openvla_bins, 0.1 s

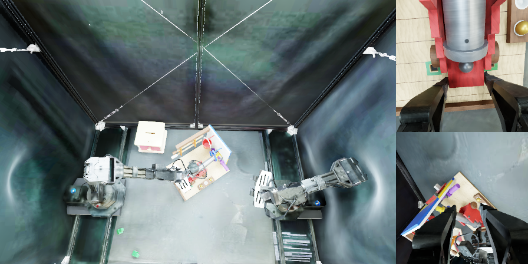R 247 235 1022, -13 2 99, -24 97 -5, 30. L -78 263 1220, 21 29 93, 54 76 -36, 46. Camera 1248, 2 -44 -90

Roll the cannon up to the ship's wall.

128 128 128 128 128 128 126 130 127 129 128 128 128 0
